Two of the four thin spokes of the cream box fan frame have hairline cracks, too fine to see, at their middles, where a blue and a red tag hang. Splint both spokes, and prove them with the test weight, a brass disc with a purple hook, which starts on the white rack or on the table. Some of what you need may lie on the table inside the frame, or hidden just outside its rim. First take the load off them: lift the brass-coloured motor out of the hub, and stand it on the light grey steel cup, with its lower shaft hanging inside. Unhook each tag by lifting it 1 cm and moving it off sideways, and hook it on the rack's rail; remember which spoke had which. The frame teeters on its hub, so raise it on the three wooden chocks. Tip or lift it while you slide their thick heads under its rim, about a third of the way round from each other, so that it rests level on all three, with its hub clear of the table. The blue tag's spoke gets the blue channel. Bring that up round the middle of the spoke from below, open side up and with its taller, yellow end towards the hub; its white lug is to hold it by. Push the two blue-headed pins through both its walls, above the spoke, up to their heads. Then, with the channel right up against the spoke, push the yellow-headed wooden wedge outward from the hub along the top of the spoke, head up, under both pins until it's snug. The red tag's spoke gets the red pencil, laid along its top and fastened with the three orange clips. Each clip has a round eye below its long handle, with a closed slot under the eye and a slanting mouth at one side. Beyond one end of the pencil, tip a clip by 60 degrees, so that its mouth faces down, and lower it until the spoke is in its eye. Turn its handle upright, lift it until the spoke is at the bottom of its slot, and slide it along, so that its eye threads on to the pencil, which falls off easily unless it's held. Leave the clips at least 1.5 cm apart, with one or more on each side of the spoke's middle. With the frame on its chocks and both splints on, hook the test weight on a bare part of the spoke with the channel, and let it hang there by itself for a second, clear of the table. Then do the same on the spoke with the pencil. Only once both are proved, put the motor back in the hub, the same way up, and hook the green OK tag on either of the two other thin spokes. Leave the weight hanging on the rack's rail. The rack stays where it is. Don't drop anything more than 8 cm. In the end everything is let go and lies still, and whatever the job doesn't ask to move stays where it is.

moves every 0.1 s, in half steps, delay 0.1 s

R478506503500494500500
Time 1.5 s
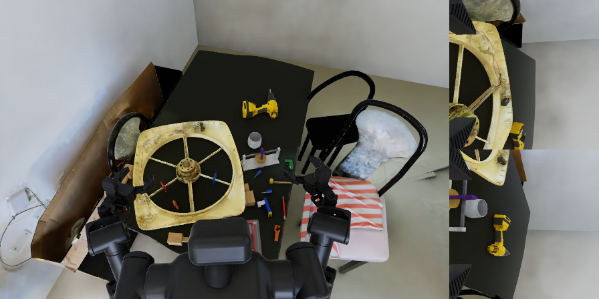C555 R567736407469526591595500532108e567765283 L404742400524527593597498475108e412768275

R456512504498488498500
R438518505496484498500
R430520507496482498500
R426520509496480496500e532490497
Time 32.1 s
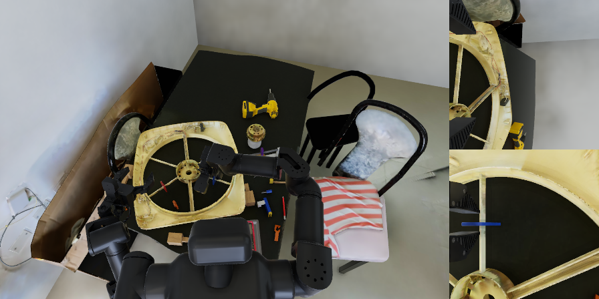C555 R479776406509597524406500535027e554696358 L404742400524527593597498475108e412768275

R496510504
R498512504
R500512504
R498508502
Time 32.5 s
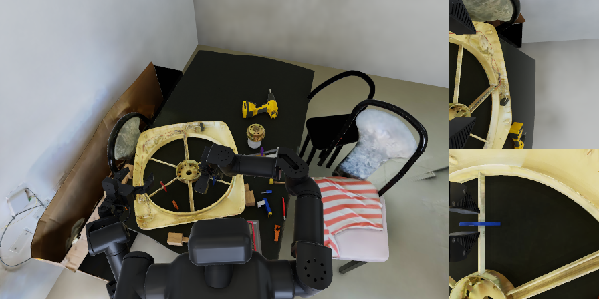C555 R480778406509597524406500535027e554697358 L404742400524527593597498475108e412768275

hold
hold
hold
hold
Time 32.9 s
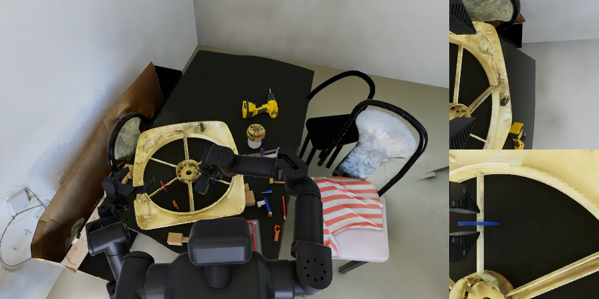C555 R479779406509597524406500535027e554697358 L404742400524527593597498475108e412768275

hold
hold
R500500500500500500473
R500500500500500500473
R500500500500500500481
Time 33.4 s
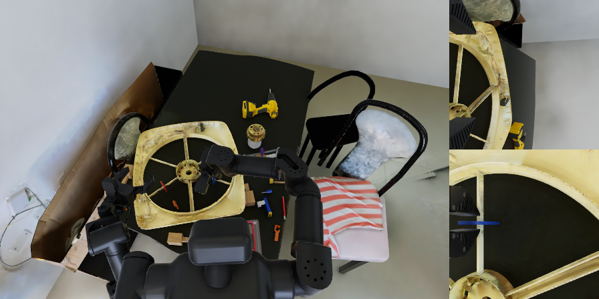C555 R479779406509597524406500535005e554697358 L404742400524527593597498475108e412768275

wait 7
R500496500
R500494500
R500486500
R500480500
R500484500
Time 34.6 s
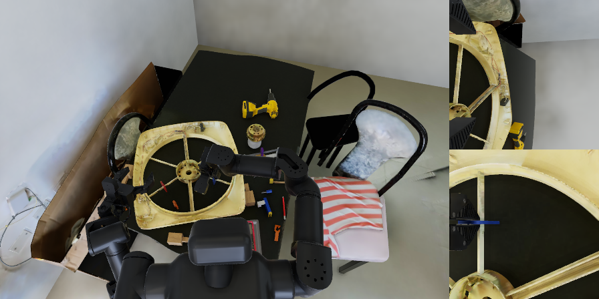C555 R479777406509597524406500535005e554696358 L404742400524527593597498475108e412768275

R500492500
hold
hold
hold
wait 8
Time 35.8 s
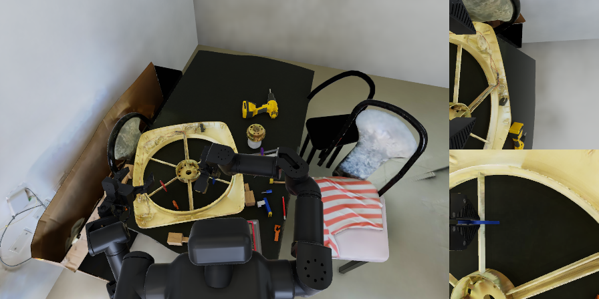C555 R479776406509597524406500535005e554696358 L404742400524527593597498475108e412768275

R502498500
R500498498
R496498494
R494500490
R495500486
R495500488
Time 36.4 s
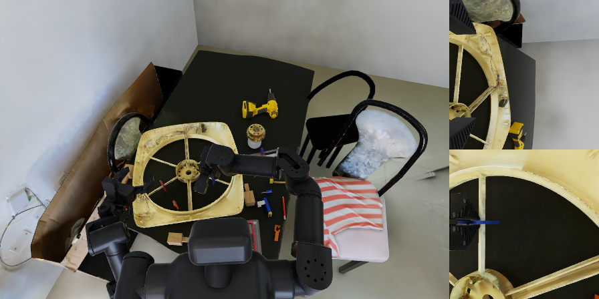C555 R479776404509597524406500535005e554696358 L404742400524527593597498475108e412768275

R495500488
R495500488
R495500488
R495500488
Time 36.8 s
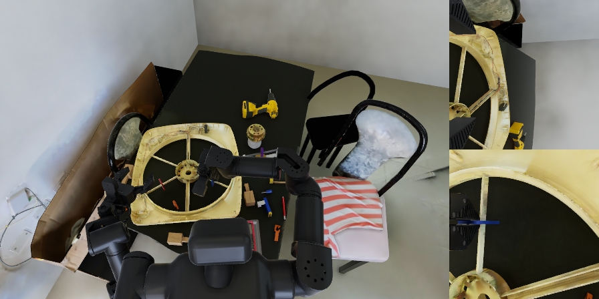C555 R478776402509597524406500535005e554696358 L404742400524527593597498475108e412768275

R495500488
R495500488
R496500494
hold
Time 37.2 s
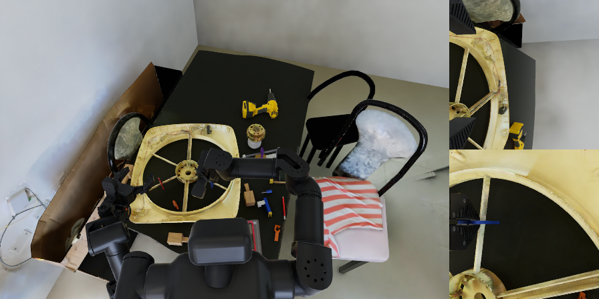C555 R477775400509597524406500535005e554696358 L404742400524527593597498475108e412768275

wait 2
R500500502
R502500504
R504498508
R504498510
R505498514
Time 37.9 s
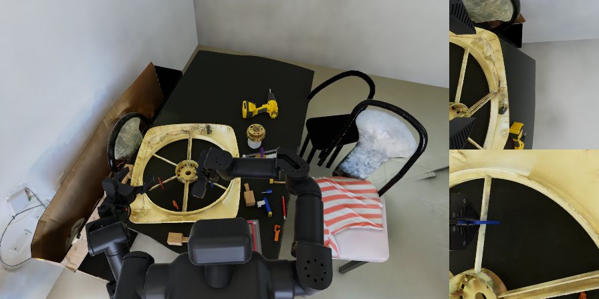C555 R477775401509597524406500535005e554695358 L404742400524527593597498475108e412768275

R505498516
R505498518
R505498518
R504500510
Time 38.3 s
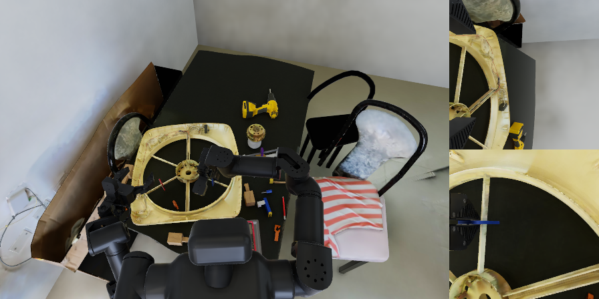C555 R478775403509597524406501535005e554695358 L404742400524527593597498475108e412768275

R504500510
R503500514
R503500512
R502498506
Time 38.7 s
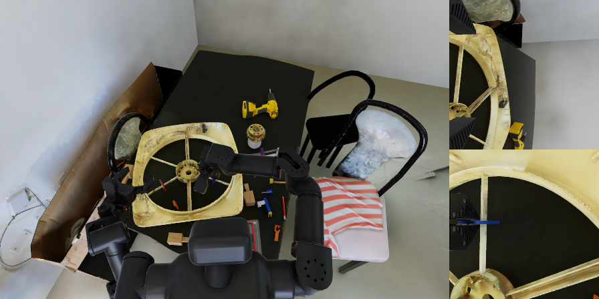C555 R479775406509597524406501535005e554695358 L404742400524527593597498475108e412768275

hold
hold
hold
hold
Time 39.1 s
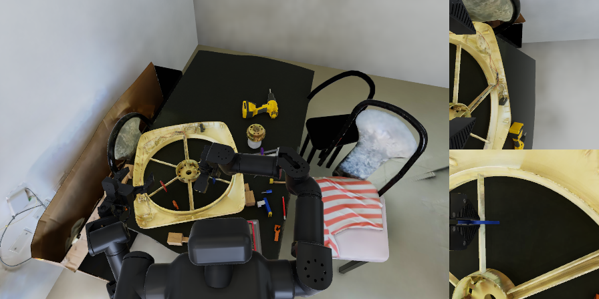C555 R479775406509597524406500535005e554695358 L404742400524527593597498475108e412768275

hold
R498498500
hold
R498498498
R498498494
R496498492
R496500490
R498500490
R500500494
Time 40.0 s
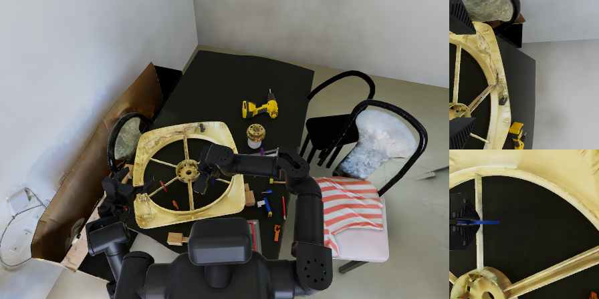C555 R478775404509597524406500535005e554695358 L404742400524527593597498475108e412768275

hold
hold
hold
R500500498
hold
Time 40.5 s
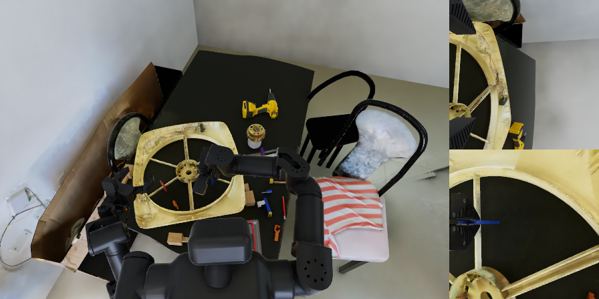C555 R478775404509597524406500535005e554695358 L404742400524527593597498475108e412768275

R496500490
R495500484
R493500482
R493500482
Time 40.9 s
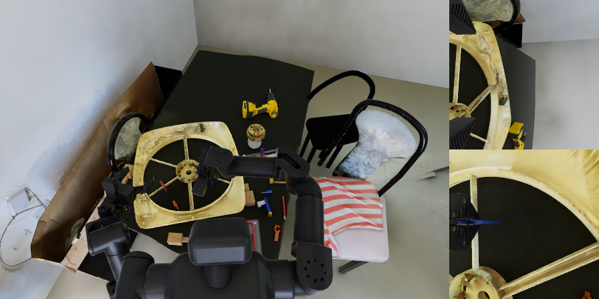C555 R477774401509597524406500535005e554695358 L404742400524527593597498475108e412768275

R495484486
R495468488
R506444498500496500496
R520428505500492500496
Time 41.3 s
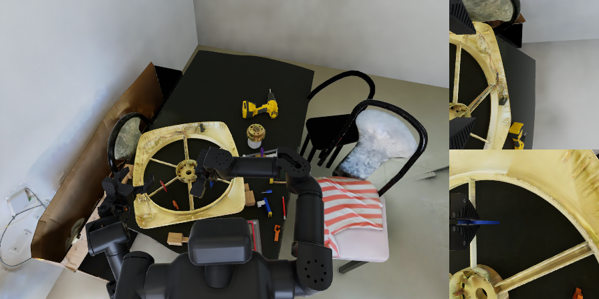C555 R477769399509597524406501534005e556692358 L404742400524527593597498475108e412768275

R539446526502486500496
R552472540504482502496e546468492
R560488543502482500496e546474490
R564486545502482498496
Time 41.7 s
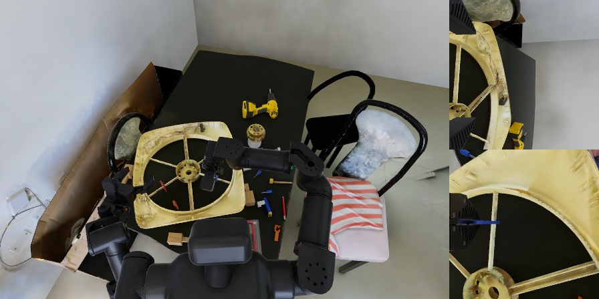C555 R484761404506597526403500523005e563687357 L404742400524527593597498475108e412768275

R560488545502482500496
R560490545502484500496
R560490543500482500496
R562488543500480500496
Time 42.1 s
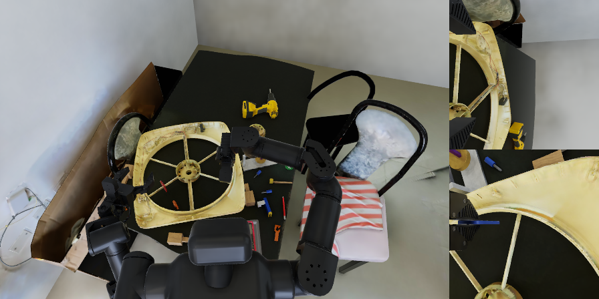C555 R497759412501596527400500506005e570684355 L404742400524527593597498475108e412768275

R562488545502482500496
R560488545502484500496
R562490543502482500496
R560488543502482500496
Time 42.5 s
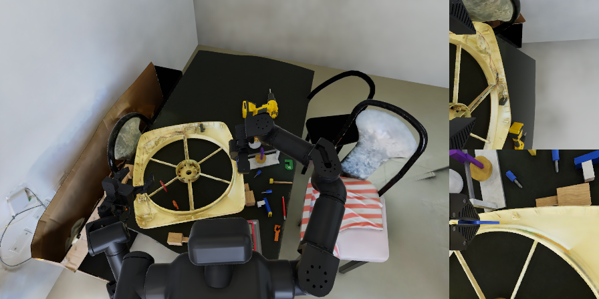C555 R507757420497596528400499493005e572683354 L404742400524527593597498475108e412768275

R556490539500484498496
R547492534500488498496
R537494528502490500496e486504505
R529496521502492500496e490506504
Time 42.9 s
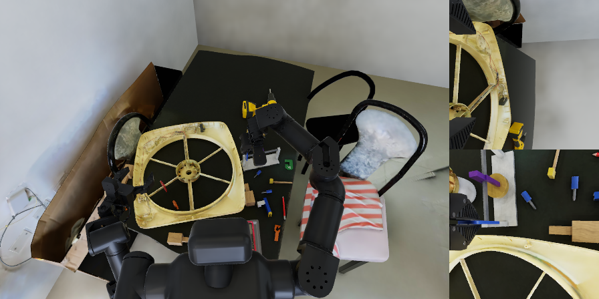C555 R519755427495596528402500482005e571682354 L404742400524527593597498475108e412768275

R519498515500492502496
R508500508
R502506504
R500514500
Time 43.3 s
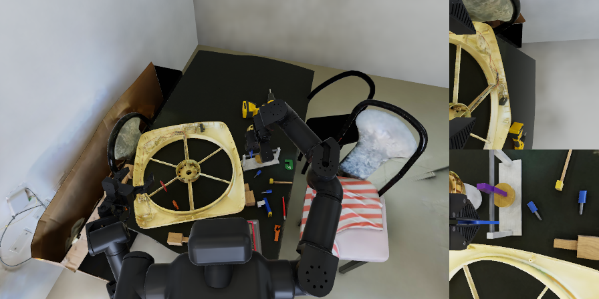C555 R522755430493595529403500478005e569682355 L404742400524527593597498475108e412768275

R502518500
R502516500
R502516502
R502516502
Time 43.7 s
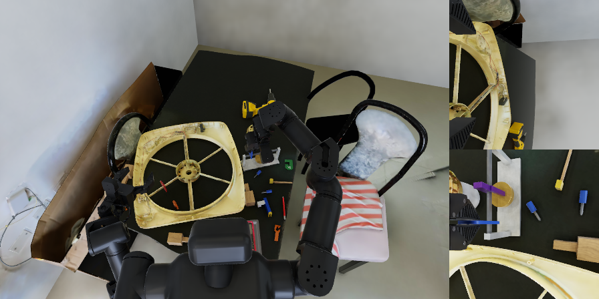C555 R523758431493596529403500477005e569683355 L404742400524527593597498475108e412768275

R502512500
R500504500
hold
hold
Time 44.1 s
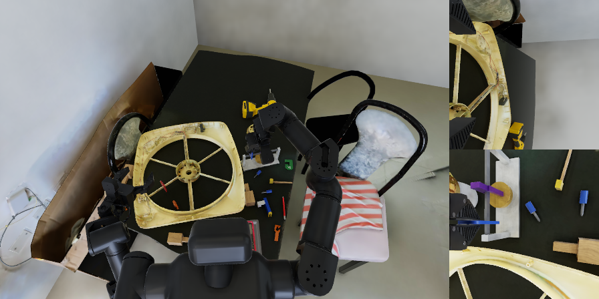C555 R523759431493596529403500477005e569684355 L404742400524527593597498475108e412768275

hold
R498504500
R500506498
R500506498
R500506498
R500508500
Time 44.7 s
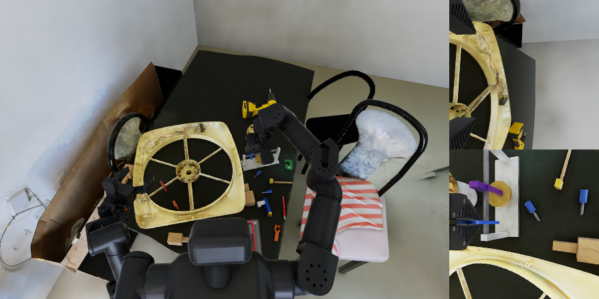C555 R523760430493596529403500477005e570685355 L404742400524527593597498475108e412768275

R502512500
R500512498
R500512498
R500500500
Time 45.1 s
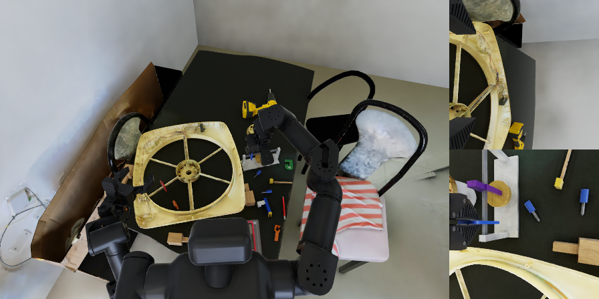C555 R523761431493595529403500477005e570685355 L404742400524527593597498475108e412768275

R500500500
hold
hold
hold
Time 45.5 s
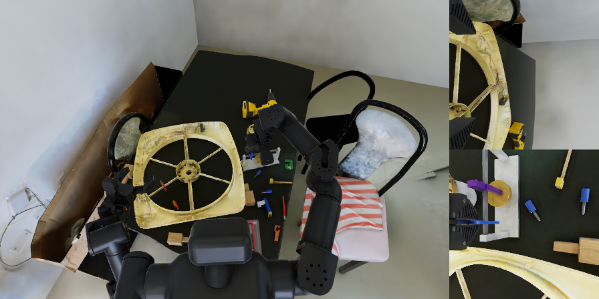C555 R523761431493596529403500478005e570685355 L404742400524527593597498475108e412768275

hold
R500498494
R502494492
R504496490
R507498488
R502500492
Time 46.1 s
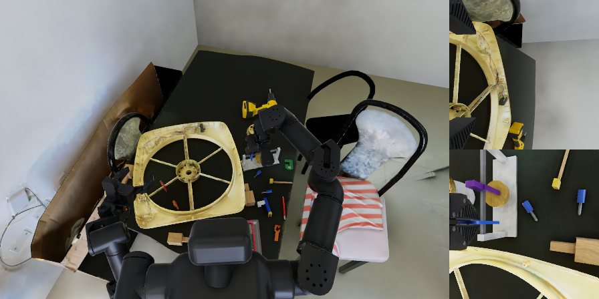C555 R524760429493596528403500477005e571685354 L404742400524527593597498475108e412768275

R502500492
R503500488
R504500492
R502506498
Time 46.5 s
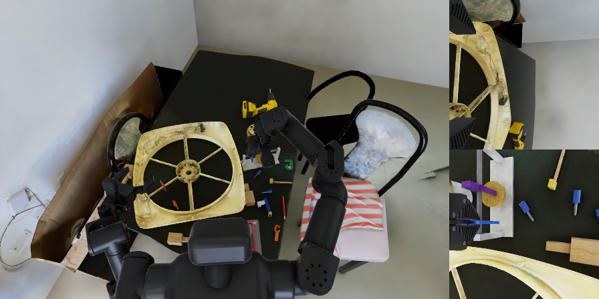C555 R524760427493596528403500477005e574685353 L404742400524527593597498475108e412768275

R500512500
R500512500
R500512500
R500514500
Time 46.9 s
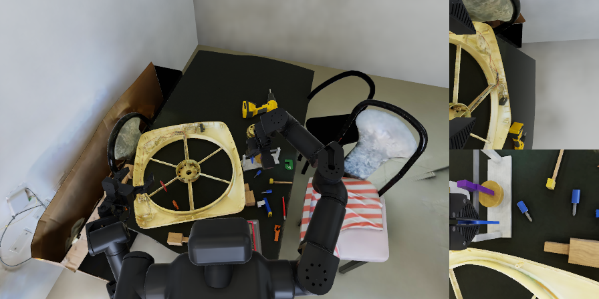C555 R524763427493596528403500477005e575686353 L404742400524527593597498475108e412768275

R500512500
R500510500
R500512500
R500510500
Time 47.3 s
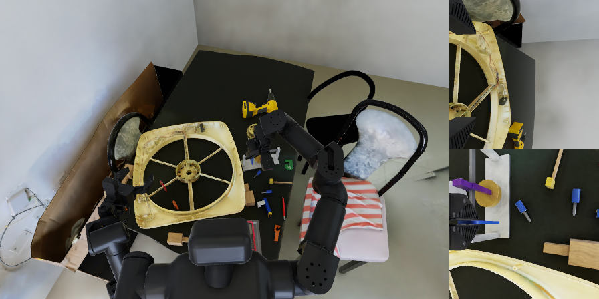C555 R524765427494596528403500477005e575687353 L404742400524527593597498475108e412768275

R498512502
R498512506
R498508504
R498502506
